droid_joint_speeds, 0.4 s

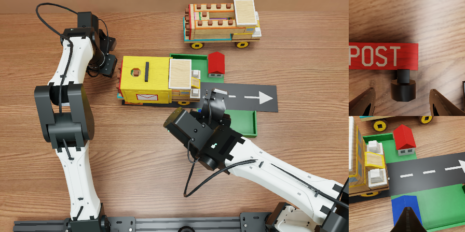R joints 52 87 60 -40 44 56, 297 -66 171, 74 -21 -64, -27 -96 1, 0. L joints 3 138 114 -57 2 18, 501 260 32, 16 -4 -99, -28 -96 -1, 54. Camera 18 44 908, 34 -2 -94, -3 -100 1

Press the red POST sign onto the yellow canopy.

[0.00, 0.00, 0.00, 0.00, 0.00, 0.00, 1.00, 0.00, 0.06, 0.03, 0.03, 0.00, 0.00, 0.42]
